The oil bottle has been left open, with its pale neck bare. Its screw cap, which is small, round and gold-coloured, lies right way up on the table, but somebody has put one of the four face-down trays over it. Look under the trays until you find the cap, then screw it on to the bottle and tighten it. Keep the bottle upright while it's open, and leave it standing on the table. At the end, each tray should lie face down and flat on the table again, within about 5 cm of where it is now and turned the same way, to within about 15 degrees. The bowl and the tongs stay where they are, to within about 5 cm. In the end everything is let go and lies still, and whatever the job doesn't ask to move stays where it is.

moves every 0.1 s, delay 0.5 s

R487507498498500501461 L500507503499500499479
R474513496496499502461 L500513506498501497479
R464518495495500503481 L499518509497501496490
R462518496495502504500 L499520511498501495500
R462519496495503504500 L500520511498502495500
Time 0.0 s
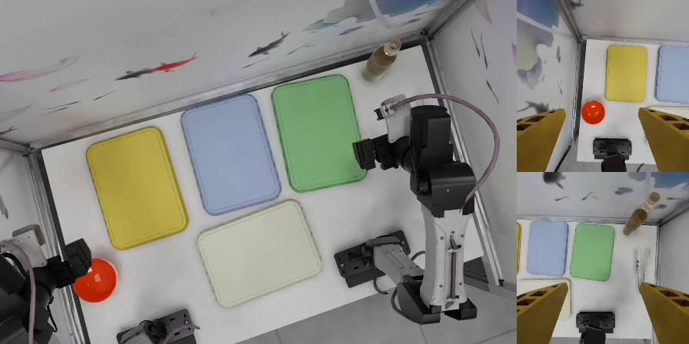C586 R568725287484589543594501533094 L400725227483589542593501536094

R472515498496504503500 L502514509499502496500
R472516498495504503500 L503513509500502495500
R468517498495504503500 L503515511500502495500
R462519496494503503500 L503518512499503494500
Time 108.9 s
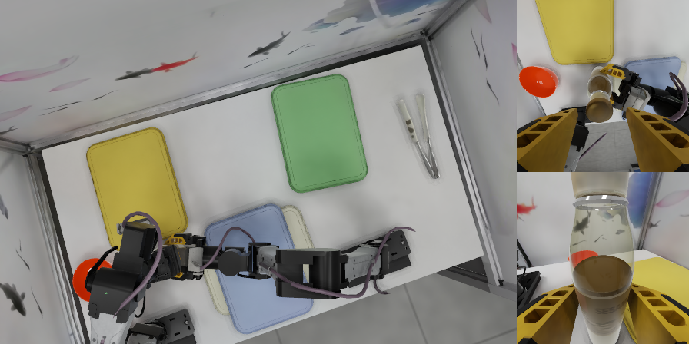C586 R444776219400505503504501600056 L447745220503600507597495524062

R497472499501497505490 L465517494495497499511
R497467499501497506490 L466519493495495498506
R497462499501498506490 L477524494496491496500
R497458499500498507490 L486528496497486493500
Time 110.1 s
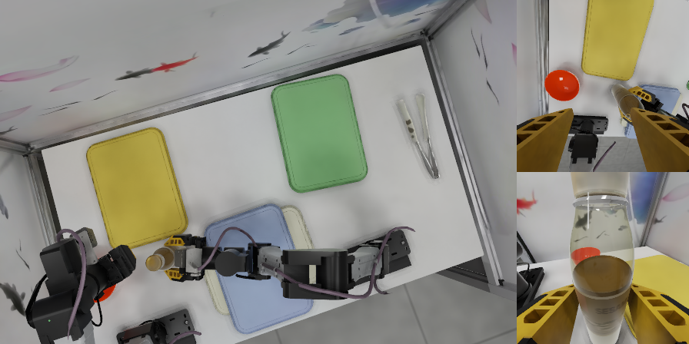C586 R445776218401511501501500600056 L422745219501598520586489549073

R496439502501500514490 L500526495496481492500
R496439502501500514490 L500526494496481492500
R496437503500500515490 L500526494495482492500
R496436503500500515490 L499526494496483492500
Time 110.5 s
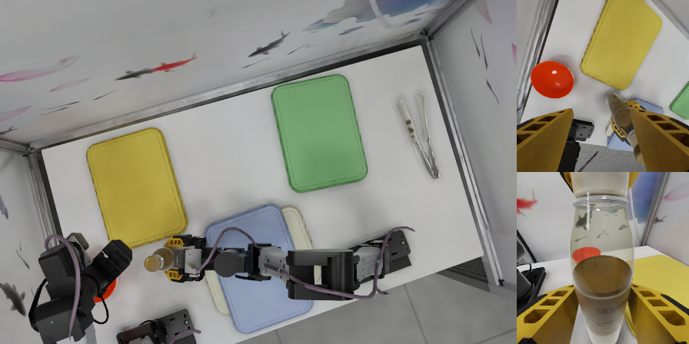C586 R445774218401513501501501600056 L420750220501597525569481569073

R496436503501500515490 L499526494496483492500
R495437503501500515490 L500526493495485492500
R495439503501500516490 L502523493494489493500
R495440503500500516490 L502521493494493494500
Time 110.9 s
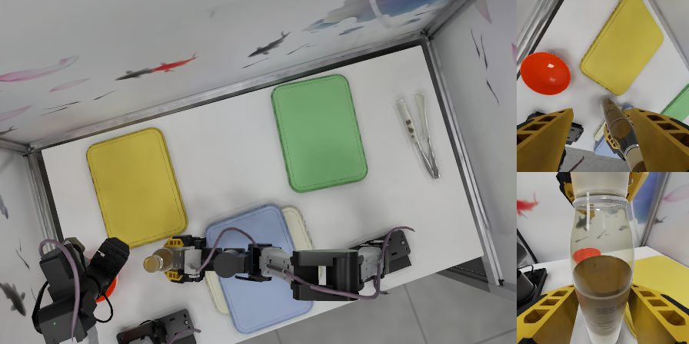C586 R445772218401514500501501600056 L419752220501596529556476579073

R495441503500500515490 L502519494494496495500
R495441503501500515490 L502519494494497496500
R495441503501500516490 L503519494494498496500
R494441503501500516490 L503519493494498496500
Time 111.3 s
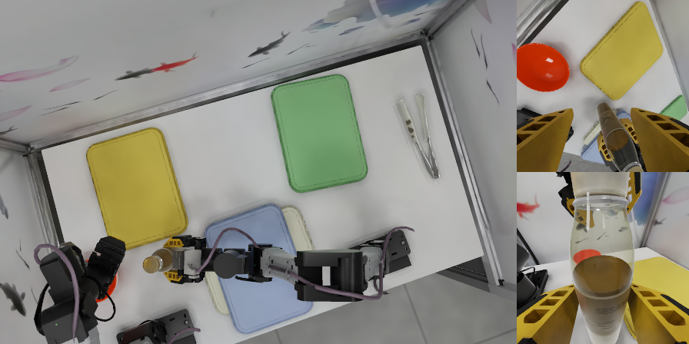C586 R445770218401514500500501600056 L418755220500595531543472586073

R495441503500500516490 L503519493494498496500
R495441503500500516490 L503519493494499496500
R494441503501500516490 L502519494494499496500
R495441503501500516490 L502519494494499497500
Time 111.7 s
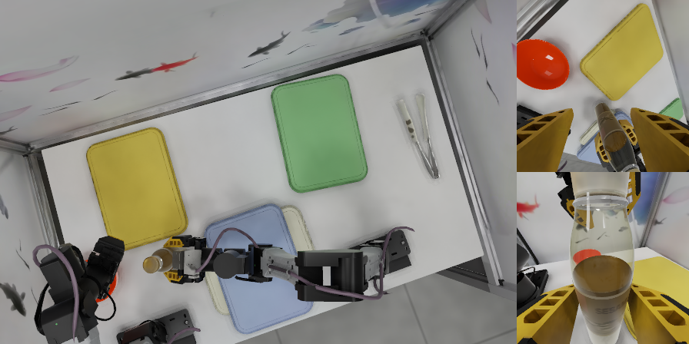C586 R445770218401515500500501600056 L418755220501595531539471587073

R495441503501500516490 L502519493494499497500
R495441503500500516490 L502519493494499497500
R495441502501500516490 L502519493494499496500
R495441502501500516490 L502519493493499496500
R495441503501500516490 L502519493493499496500
R495441504500500516490 L502519494493499497500
R495441503500500516490 L502519494493499497500
R495441503501500516490 L502519493493499497500
R494441503501500516490 L502519493493499497500
R495441503501500516490 L502519493493499497500
R495441502500500516490 L502519494493499497500
R495441503500500516490 L502519494493499497500
R495441503501500516490 L502516495494499497500
R494441503501500516490 L502515495495499497500
R495441503501500516490 L502515496495500497500
R495441503500500516490 L501514496495500497500
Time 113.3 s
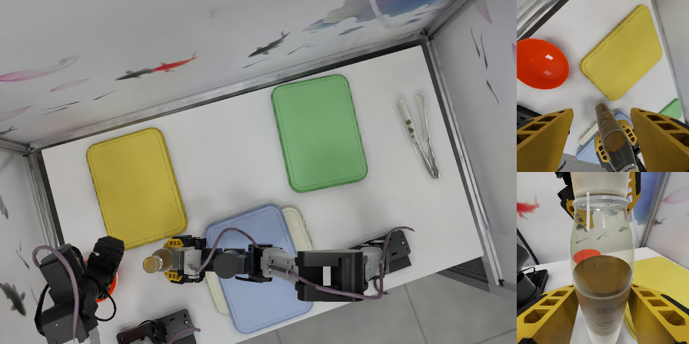C586 R445770218401515500500501600056 L418755220501595532539471587073

R495441503500500516490 L501513496495500497500
R495441503501500516490 L501513496495500497500
R499437516501503516490 L500518497497492496500
R505433529501506516490 L498524497498483494500
R504434527501505516490 L499522496497485494500
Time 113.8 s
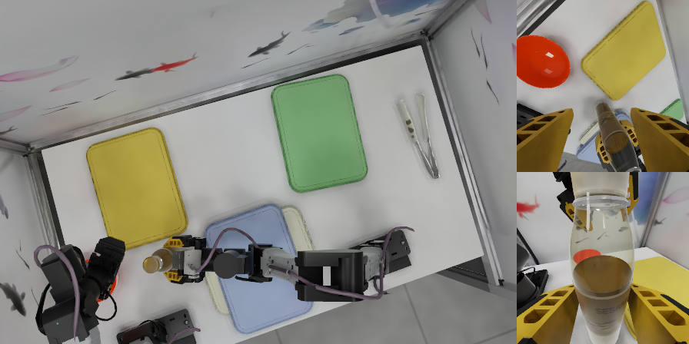C586 R445770218401515500500501600056 L418756220501595530538472588073

R509438535501507515490 L499519494497484494500
R513447537501508512490 L498518496498484494500
R518453542502509511490 L497520495498482494500
R514454535502508511490 L498519495498486494500
R515454536502508512490 L498519494498486495500
R516454537502508512490 L498519495498485494500
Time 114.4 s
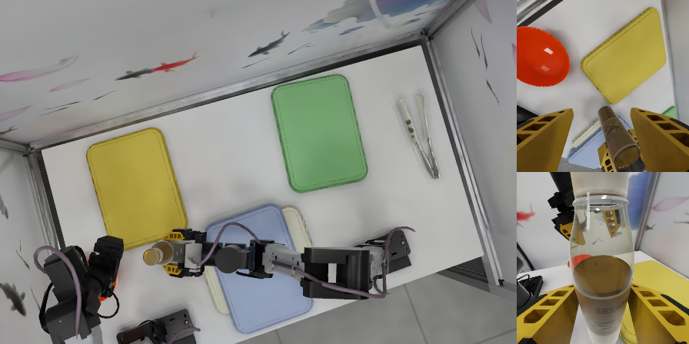C586 R446765224401511505505501600056 L418759220500595532528470591073

R519455542503510512490 L498521495498483494500
R515455536503508512490 L499519494497485495500
R517454534503508512490 L500516493497490496500
R519454535504509512490 L501513494497494497500
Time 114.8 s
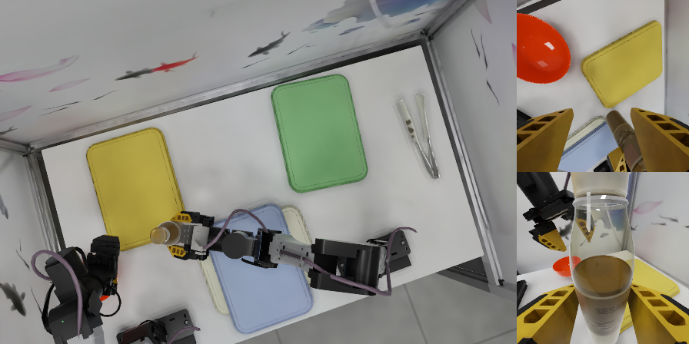C586 R450763234401511513513501599056 L417762220499594534515467593073

R522454540504510512490 L500512494496497498500
R518455534504508512490 L500513494496498498500
R520456534505509512490 L500513494496498498500
R522456534505509512490 L500513494496498498500
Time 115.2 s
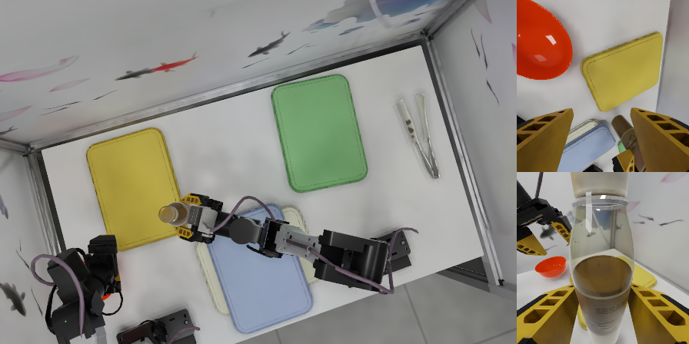C586 R455764247403512522523501597056 L416764221498593536500464593073

R525456538505510512490 L500513494496498498500
R521456533505509512490 L501513494496498498500
R521456532506509512490 L501513494496499498500
R523457533506509511490 L500510496496499498500
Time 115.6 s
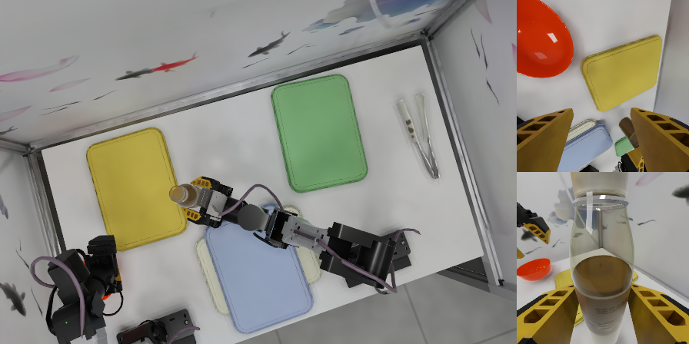C586 R461763258406513531532501595056 L416764221497593536497463593073

R526458537506510511490 L500508497497499499500
R522457532506509511490 L500508497497499499500
R523458530507509511490 L500508497497499499500
R526458530507509510490 L500508497497500499500
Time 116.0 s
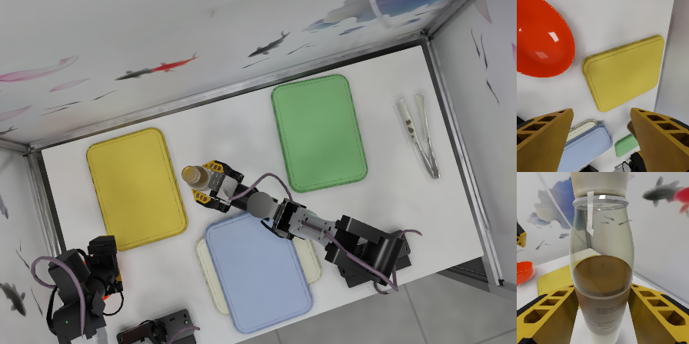C586 R467763268409512540541501591056 L416765220498593536496464593073

R530458533507510510490 L500508497497500499500
R526458529507509510490 L500508497497500499500
R526459528507509510490 L500508497497500499500
R528461529508509509490 L500508497497500499500
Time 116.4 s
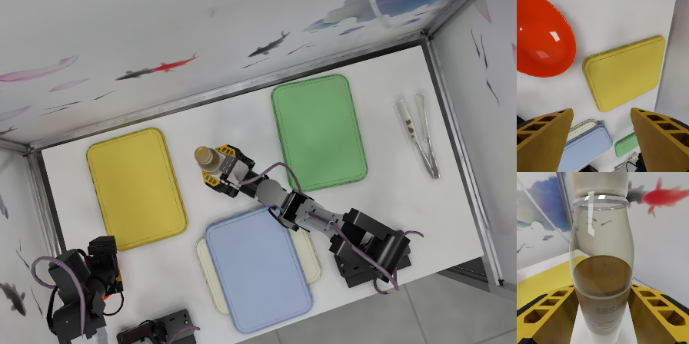C586 R474763279414512549550501587056 L416765220498593536496464593073

R532461532508511509490 L500507497497500499500
R527460528508509509490 L500507497
R528458526509509509490 L500506498
R530458527509510509490 L500505498
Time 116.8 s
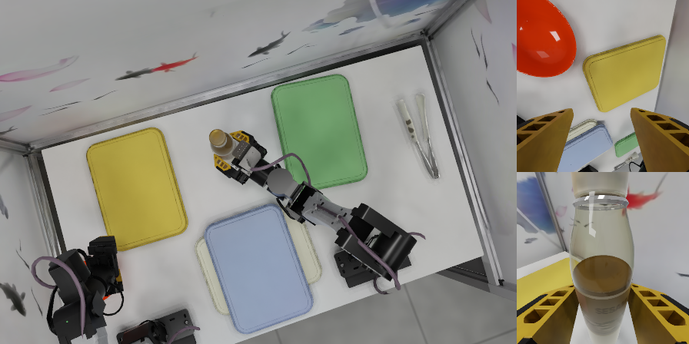C586 R482762288419511558558501581056 L416765220498594535495465593073

R535458531509511509490 L500505498
R529459526509509508490 L500505498
R530459524509509508490 L500505498
R532459523510509508490 L500505498
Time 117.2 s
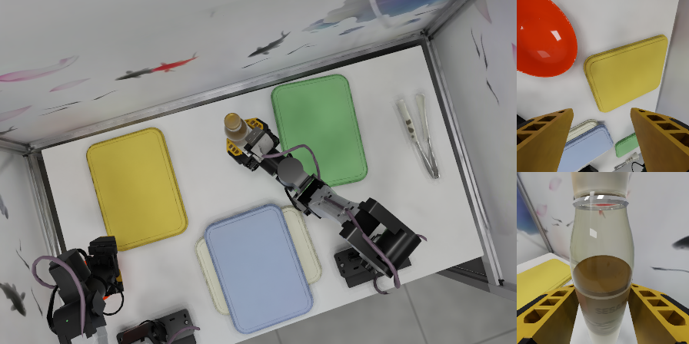C586 R490763297425512565566501575056 L416766220498594535495465594073

R536460526510511507490 L500503499
R531461521510509507490
R531461521510509507490
R533461523510510506490
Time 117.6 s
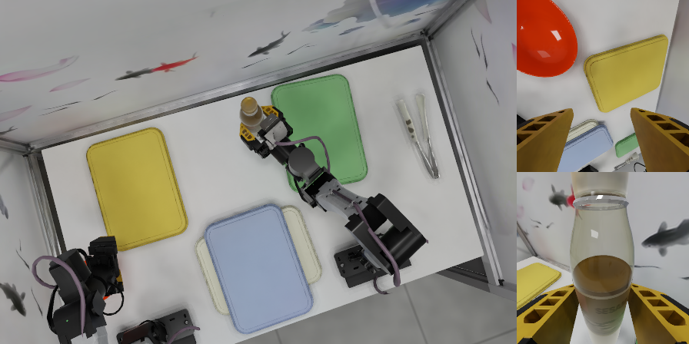C586 R500762306433512573574501568056 L416766220498594534495466594073

R538460527510511506490
R532460522510509506490
R532460521510509506490
R533460521511509505490
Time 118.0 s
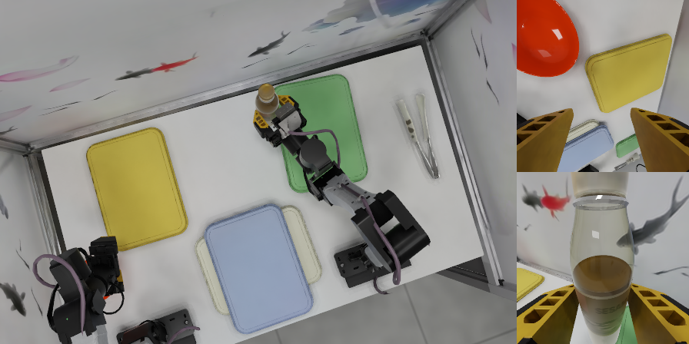C586 R509762313440511579580501560056 L416767219499594533495467594073

R538460524511511505490
R532460520511509505490
R532460520511509505490
R535460521511509504490
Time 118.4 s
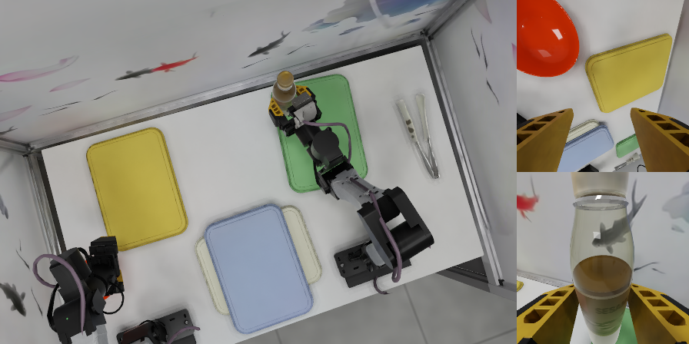C586 R520762320449511585586501551056 L416767219499594533495467594073

R540459524511511504490
R532460521512509504490
R531459521512509504490
R534459523512509503490
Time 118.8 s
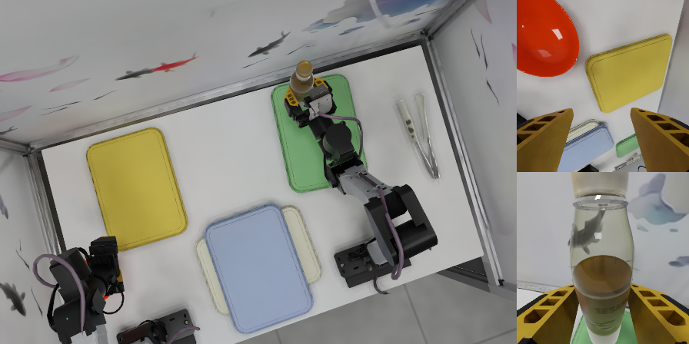C586 R530762326458511590590501543056 L416767219499594533495467594073

R540459527512511503490
R534460525512509503490
R533465523511509502490
R535470521511509502490
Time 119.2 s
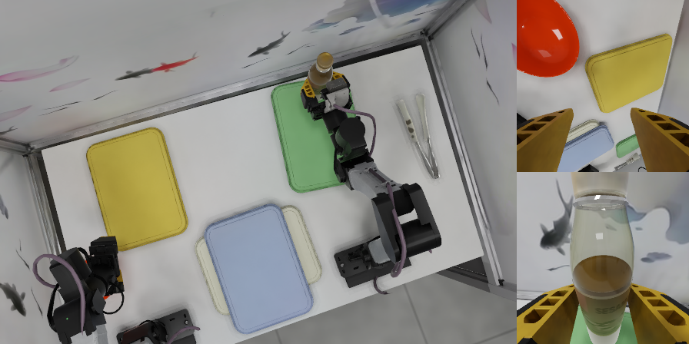C586 R541762330467512594594501533056 L416767219499594533495467594073

R542471523511510501490
R535468520511509501490
R535465520512509501490
R537464521512509501490
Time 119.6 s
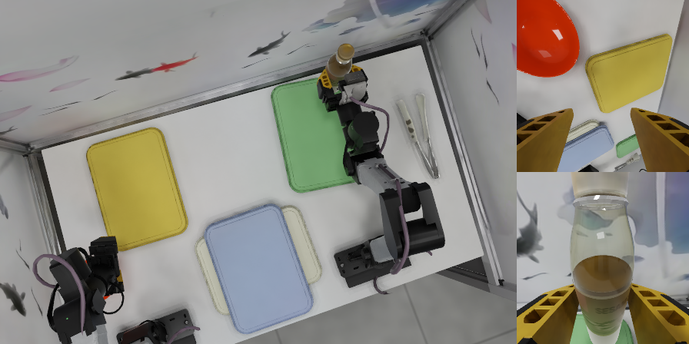C586 R553760335477510597597501523056 L416767219499594533495467594073

R541466523512510501490
R537467520512509500490
R534474519511508500490
R533481518511508500490
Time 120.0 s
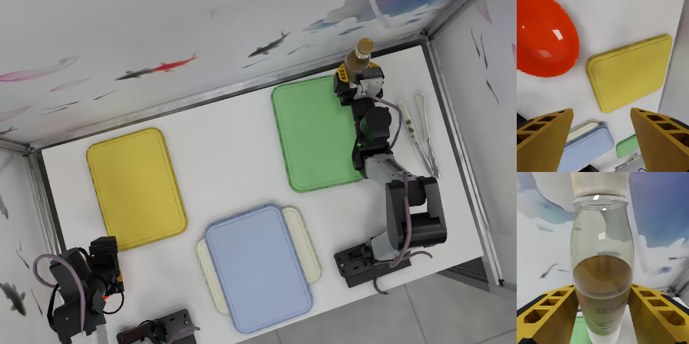C586 R564763339486512598599501514056 L416767219499594533495467594073

R531484518510507500490
R524494514509505499490
R515501512508503499490
R507496511509502499490
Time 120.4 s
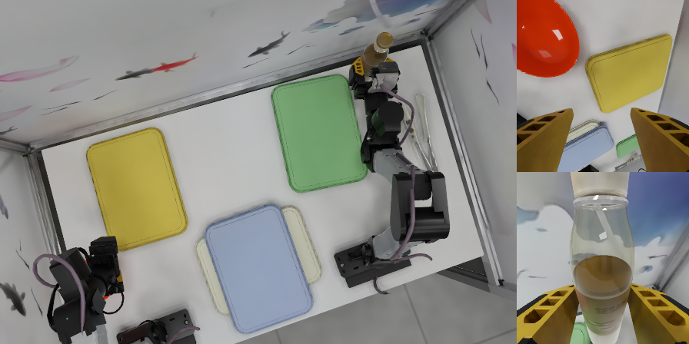C586 R575764343496511599600501504056 L416767219499594533495467594073

R505501509507501499490
R505501508508501499490
R505501508506501500490
R504511505500501500490
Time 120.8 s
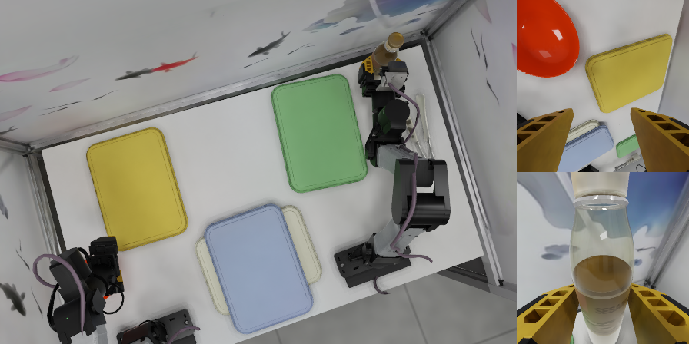C586 R583771345501512599600501498056 L416767219499594533495467594074

R504519501496501500490
R504524499494501500490
R504526499494501500490
R504531497492501500490
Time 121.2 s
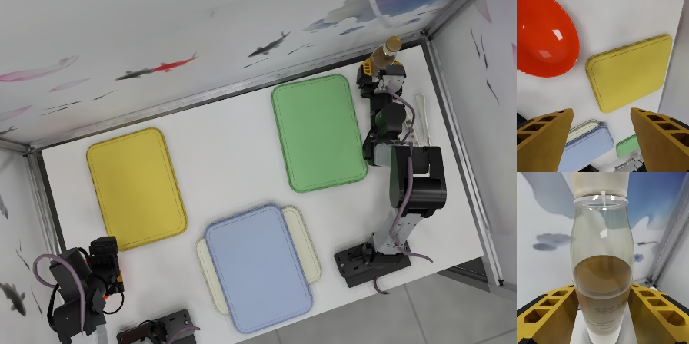C586 R583776346502508600600500498056 L416767219499594533495467594074

R504534496491501500490
R504537495489501500490
R504539494488501500490
R504542493487501500490
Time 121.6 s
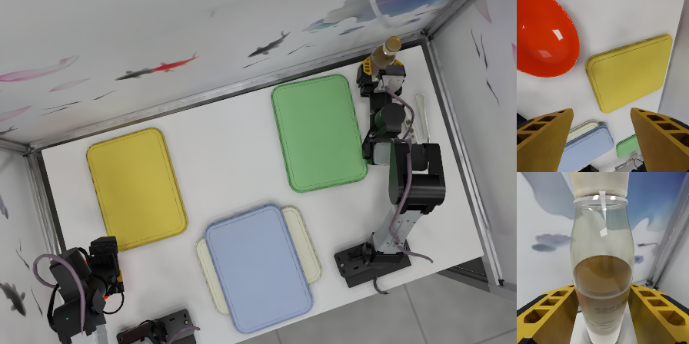C586 R583776346502506600600500498056 L416767219499594533495467594074

R504544492487501500490
R504546491486501500490
R504547491486501500490
R504546491486501500490
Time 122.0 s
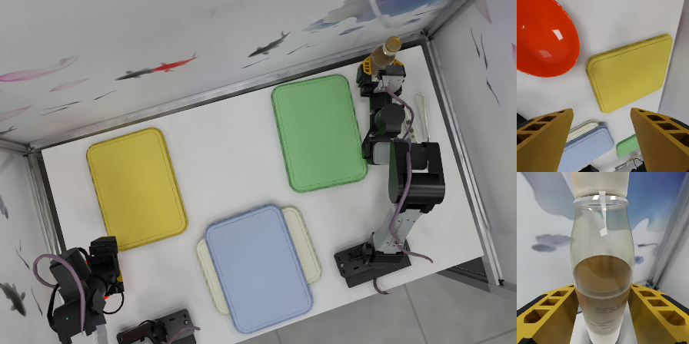C586 R583776346502505600600500498056 L416767219499594533495467594074

R504547491486501500490
R504546491486501500490
R504546491486501500490
R504546491486501500490
R504546491486501500490
R504546491486501500490
R504547491486501500490
R502531494491501500529
R500516496496500500529
R501512497497500500524
R502496495
R502490492501501500500
R502488478496501500500
R502486466492501500500
R501484459490501500500
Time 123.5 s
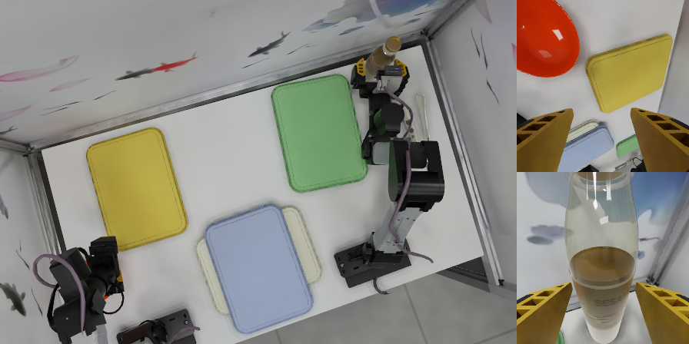C586 R583779346502508600600500498082 L416767219499594533495467594074

R501483457491501500500
R501488466493501500500
R494494467492499500490 L507502498500504500500
R487501465489497501490 L515504496500508500500
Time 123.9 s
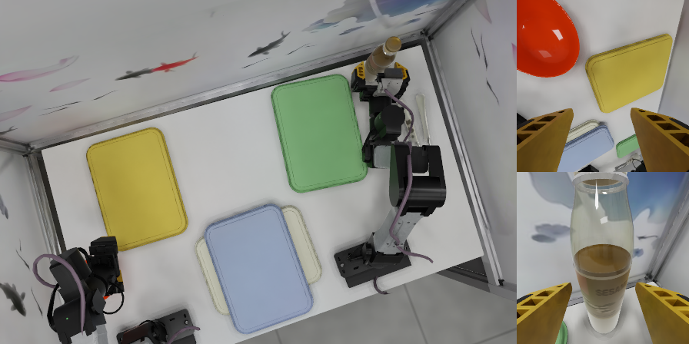C586 R583778342502513599600500498083 L416767219499594533495467594074

R482503460488495501494 L522505493500512500500
R486498472493496501500 L519506492500510500500
R486499472493497501500 L520508491499510499500
R483505466489496501500 L523510490499512499500
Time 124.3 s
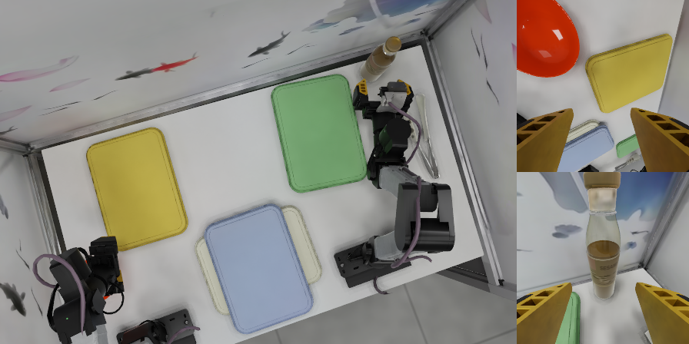C586 R583773330501524597600500499081 L416767219499594533495467594074

R480505460488496502500 L527510489499514499500
R487499473494497502500 L521508491499510499500
R488500473493498502500 L520509491499510499500
R486508466488498501500 L523510490499512498500
